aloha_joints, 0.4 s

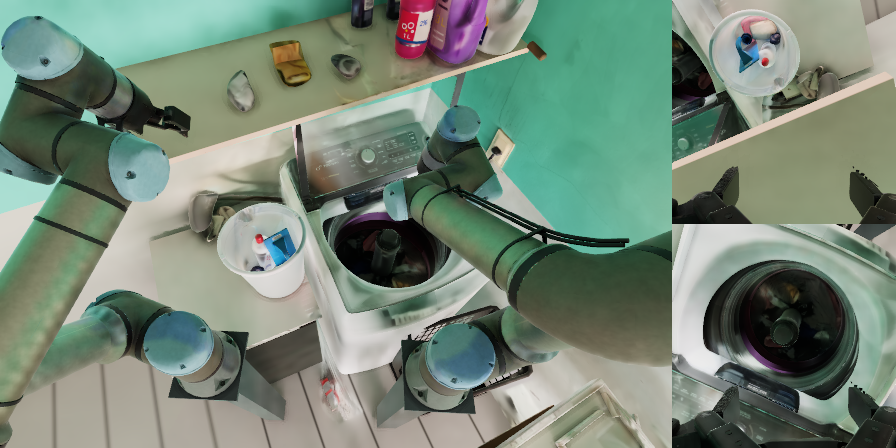R joints -67 -82 -131 -43 88 -27, 455 -239 -206, 23 7 -97, -75 65 -13, 88. L joints 71 -127 113 -103 -82 -15, 369 331 65, 47 0 -88, 1 100 0, 88. Camera -175 -47 603, 53 3 -85, 5 -100 -1
[1.247, -2.218, 1.969, -1.799, -1.431, -0.266, 1.00, -1.177, -1.430, -2.289, -0.745, 1.543, -0.475, 1.00]

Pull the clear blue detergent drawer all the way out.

[1.247, -2.218, 1.969, -1.799, -1.431, -0.266, 1.00, -1.228, -1.420, -2.439, -0.566, 1.564, -0.738, 1.00]
